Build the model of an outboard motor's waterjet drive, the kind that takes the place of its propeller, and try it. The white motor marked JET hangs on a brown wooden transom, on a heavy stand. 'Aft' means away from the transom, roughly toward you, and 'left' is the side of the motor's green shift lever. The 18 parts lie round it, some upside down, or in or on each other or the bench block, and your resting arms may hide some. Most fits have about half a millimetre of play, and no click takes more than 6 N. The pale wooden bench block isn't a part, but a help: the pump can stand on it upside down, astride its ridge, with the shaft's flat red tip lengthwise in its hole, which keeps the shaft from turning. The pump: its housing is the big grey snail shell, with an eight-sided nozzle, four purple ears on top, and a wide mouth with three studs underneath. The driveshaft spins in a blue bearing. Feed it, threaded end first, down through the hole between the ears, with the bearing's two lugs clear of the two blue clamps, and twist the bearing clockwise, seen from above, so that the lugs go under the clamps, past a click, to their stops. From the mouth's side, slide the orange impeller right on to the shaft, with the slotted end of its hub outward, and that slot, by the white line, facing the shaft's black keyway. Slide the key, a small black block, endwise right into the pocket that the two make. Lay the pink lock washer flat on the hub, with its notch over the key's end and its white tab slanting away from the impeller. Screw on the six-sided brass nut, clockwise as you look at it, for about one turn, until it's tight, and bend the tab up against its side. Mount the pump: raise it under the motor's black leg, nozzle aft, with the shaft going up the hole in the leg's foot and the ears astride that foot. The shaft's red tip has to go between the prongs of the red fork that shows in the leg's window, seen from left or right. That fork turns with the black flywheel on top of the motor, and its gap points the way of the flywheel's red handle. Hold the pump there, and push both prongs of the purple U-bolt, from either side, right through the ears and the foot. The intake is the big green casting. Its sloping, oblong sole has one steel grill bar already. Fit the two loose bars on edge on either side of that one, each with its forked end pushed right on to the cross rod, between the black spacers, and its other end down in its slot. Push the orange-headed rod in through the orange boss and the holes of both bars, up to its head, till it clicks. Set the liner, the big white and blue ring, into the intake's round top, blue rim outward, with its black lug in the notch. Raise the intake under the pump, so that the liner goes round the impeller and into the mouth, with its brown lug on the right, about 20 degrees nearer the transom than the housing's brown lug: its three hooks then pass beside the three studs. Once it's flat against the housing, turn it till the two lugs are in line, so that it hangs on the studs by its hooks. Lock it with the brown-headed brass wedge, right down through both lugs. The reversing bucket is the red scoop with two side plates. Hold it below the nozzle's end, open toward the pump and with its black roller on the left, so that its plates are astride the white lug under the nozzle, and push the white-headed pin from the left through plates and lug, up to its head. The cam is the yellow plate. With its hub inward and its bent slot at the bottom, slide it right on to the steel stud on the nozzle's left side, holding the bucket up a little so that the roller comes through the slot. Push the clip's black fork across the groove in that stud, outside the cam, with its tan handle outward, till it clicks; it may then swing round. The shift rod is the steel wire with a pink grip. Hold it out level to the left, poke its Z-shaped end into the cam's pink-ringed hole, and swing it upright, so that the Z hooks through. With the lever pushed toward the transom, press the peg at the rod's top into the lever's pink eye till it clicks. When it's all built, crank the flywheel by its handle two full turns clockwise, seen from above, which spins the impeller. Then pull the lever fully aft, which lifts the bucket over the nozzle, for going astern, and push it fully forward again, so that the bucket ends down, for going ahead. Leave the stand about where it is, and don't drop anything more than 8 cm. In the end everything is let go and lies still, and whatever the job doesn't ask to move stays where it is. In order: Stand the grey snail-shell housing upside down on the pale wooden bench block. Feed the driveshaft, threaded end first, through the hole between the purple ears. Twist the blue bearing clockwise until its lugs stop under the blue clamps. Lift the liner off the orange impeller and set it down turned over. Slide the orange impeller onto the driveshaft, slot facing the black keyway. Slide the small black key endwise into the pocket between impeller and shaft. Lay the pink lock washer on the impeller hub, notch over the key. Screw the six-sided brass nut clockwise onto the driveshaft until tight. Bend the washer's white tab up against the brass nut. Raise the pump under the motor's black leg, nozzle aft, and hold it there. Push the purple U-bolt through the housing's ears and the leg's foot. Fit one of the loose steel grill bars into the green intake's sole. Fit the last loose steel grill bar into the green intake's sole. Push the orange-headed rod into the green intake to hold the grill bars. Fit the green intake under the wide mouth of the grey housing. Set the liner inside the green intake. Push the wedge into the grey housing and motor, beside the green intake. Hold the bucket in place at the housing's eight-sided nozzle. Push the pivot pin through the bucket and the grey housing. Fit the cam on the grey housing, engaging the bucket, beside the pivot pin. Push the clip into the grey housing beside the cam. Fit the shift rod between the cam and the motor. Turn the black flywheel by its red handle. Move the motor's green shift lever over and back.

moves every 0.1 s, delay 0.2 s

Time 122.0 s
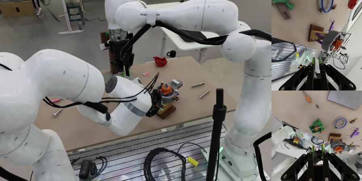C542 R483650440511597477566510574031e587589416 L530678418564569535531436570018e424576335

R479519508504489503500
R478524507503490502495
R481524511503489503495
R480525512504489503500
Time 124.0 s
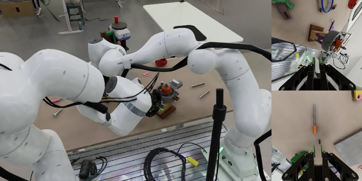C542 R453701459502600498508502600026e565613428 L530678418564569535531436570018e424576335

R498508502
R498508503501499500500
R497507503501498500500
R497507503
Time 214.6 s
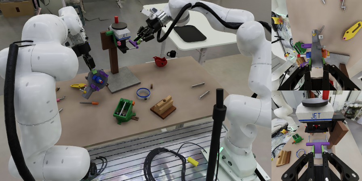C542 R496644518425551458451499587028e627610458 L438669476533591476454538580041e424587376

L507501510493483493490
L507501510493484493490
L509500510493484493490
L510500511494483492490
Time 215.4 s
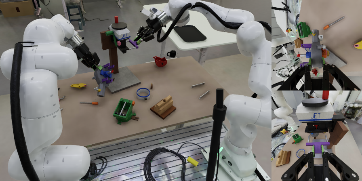C542 R496644518425551458451499587028e627610458 L445671485560578482433562542041e421592383

L511502512496484490490
L512502511496484490490
L514500512496488487490
L514501513496491485490
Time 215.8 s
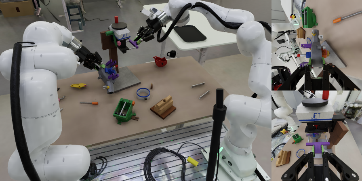C542 R496644518425551458451499587028e627610458 L449673490573568493435573522041e420592384

L513501513495496482490
L512501514496498481490
L513499513496500480490
L512500514496500480490
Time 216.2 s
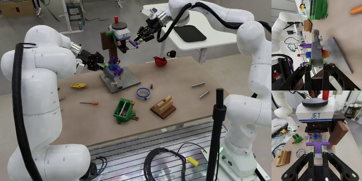C542 R496644518425551458451499587028e627610458 L454674495586550497450586510041e418596388

L514499513495500481490
L512499513496499483490
L509498509497499488490
L507496507498500490490
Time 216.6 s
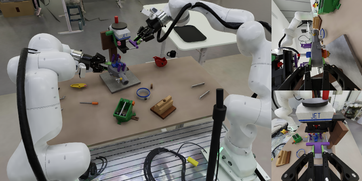C542 R496644518425551458451499587028e627610458 L459675500597525495475597505041e413607398

L506497506497500491490
L506498507497500491490
L506499506498500492490
L504497504499500494490
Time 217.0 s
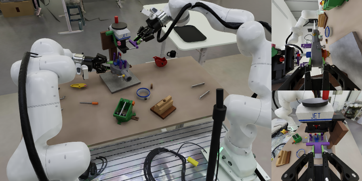C542 R496644518425551458451499587028e627610458 L462675503599512495488599502041e411613402

L504497504498500494490
L505498505498500493490
L504498504498500494490
L501498502499499497490
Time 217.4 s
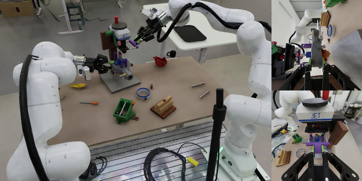C542 R496644518425551458451499587028e627610458 L464676505600504495496600501041e410617404

L499495500
L500495500
hold
hold
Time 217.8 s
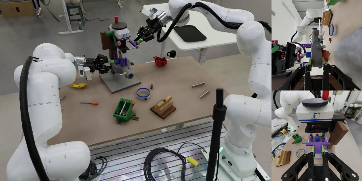C542 R496644518425551458451499587028e627610458 L464675506600501495499600501041e409619405

hold
hold
hold
hold
hold
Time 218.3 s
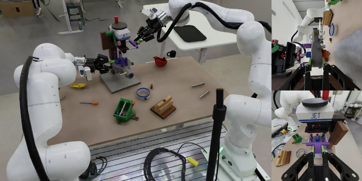C542 R496644518425551458451499587028e627610458 L465675506600500495500600500041e409619405

L500499499
L500498498
L501496498
L501494498
L501494499
L500494499
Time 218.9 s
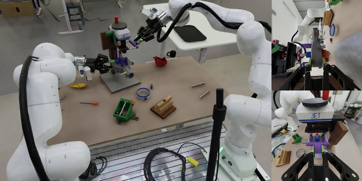C542 R496644518425551458451499587028e627610458 L465674505600500495500600500041e409618405

L500495499
L500496499
L500498500
hold
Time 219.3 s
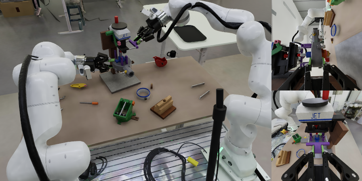C542 R496644518425551458451499587028e627610458 L465672505600500495500600500041e410617404

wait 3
L500498500
L500497500
L500496500
L500495500
L500494500
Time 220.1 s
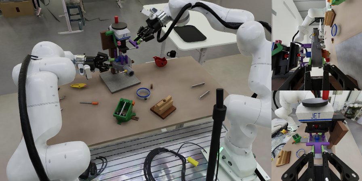C542 R496644518425551458451499587028e627610458 L465671505600500496500600500041e410616404

L500493500
L500493500
L500495499
L500496499
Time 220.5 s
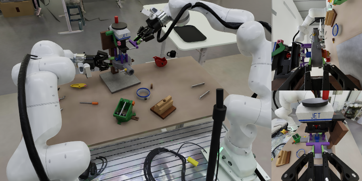C542 R496644518425551458451499587028e627610458 L465669505600500496500600500041e410616403

hold
hold
hold
hold
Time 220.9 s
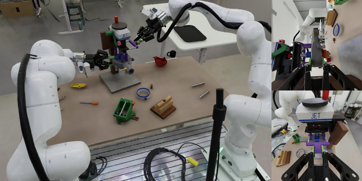C542 R496644518425551458451499587028e627610458 L465667505600500495500600500041e410615403

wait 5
L500499500
L500497500
L500495501
L500494501
L500494500
L500492500
L500491500
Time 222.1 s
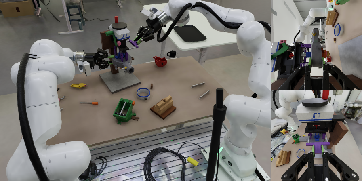C542 R496644518425551458451499587028e627610458 L465665505600500496500600500041e410614402

L500490500
L500491500
L500494500
L500496501
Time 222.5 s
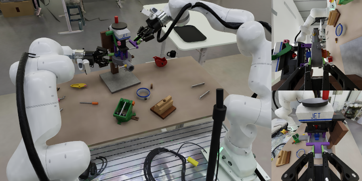C542 R496644518425551458451499587028e627610458 L465661505600500495500600500041e410613401

hold
hold
hold
hold
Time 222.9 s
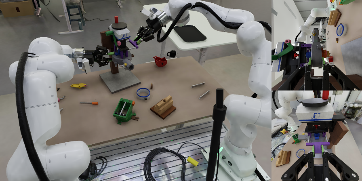C542 R496644518425551458451499587028e628610458 L465660505600500496500600500041e410612401

R500500499
R500500498
R499500496
R497499495499500500490
R496499495
R495499497
R495500498
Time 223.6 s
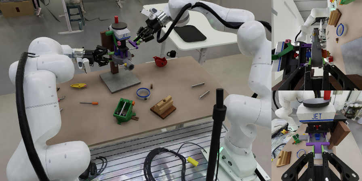C542 R495644517425551457450500587028e628609458 L465660505600500496500600500041e410612401

R496500498
R498500499
hold
hold
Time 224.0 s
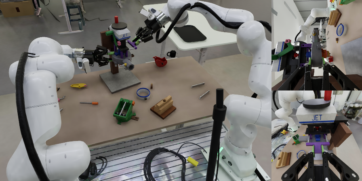C542 R494644516425551457450500587028e627609458 L465660505600500495500600500041e410612401

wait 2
R498500500
R497500499
R496500499
R496500498
R496500498
R495500498
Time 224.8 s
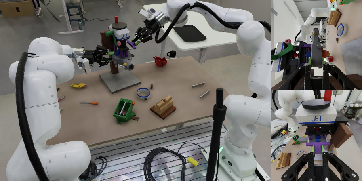C542 R493644515425550457451500587028e627609458 L465660505600500495500600500041e410612401

R494500497
R494501496
R493501496
R494501496
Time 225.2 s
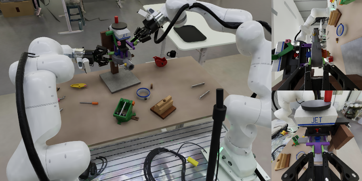C542 R491644514425550457451500587028e626609458 L465660505600500495500600500041e410612401

R493500496
R491501495
R490501495
R492501496
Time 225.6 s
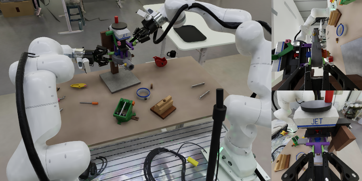C542 R489644513425550457451500587028e625609458 L465660505600500495500600500041e410612401

R495501497
R493501497
R492501496
R492500496
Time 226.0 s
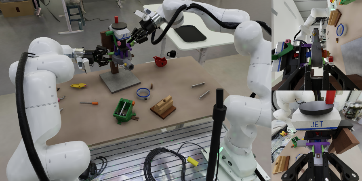C542 R486644512425550457451500587028e624609458 L465660505600500495500600500041e410612401

R493500497
R493501497e499505504
R496501498e500506504
R498501499
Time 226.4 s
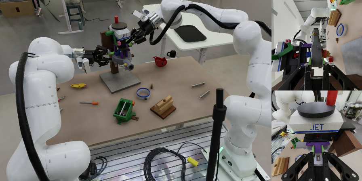C542 R484644510425551457451500587028e622609458 L465660505600500495500600500041e410612401

hold
hold
hold
hold
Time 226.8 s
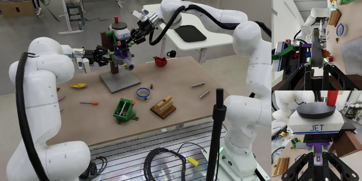C542 R483644510425550457451500587028e623610459 L465660505600500495500600500041e410612401

hold
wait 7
R499500500500500499514 L500500500500500500514
R498500500500500499508 L500500500500500500512
R499500500500500500508 L500500500500500500512
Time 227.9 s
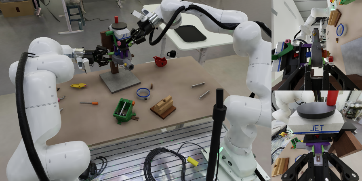C542 R483644510425551457451500587028e623610459 L465660505600500495500600500041e410612401

L500503498501500500505
R504500503 L499506496
R503500501 L499505497
R502499500 L499504497
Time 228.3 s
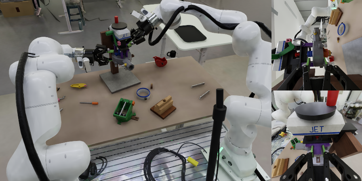C542 R482644510425551458451500587035e622610459 L466659506600499496501600500053e410612401

R502499501 L499504497
R502499501 L499504497
L499504497
L499504497
L499504497
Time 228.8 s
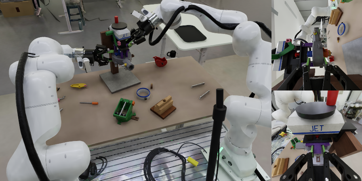C542 R483644510425551457451500587035e623610459 L465659506600499496502600501053e410612401

R504498502 L496502498
R507496504 L494501499
R514492507 L488500500
R518489509 L484501501
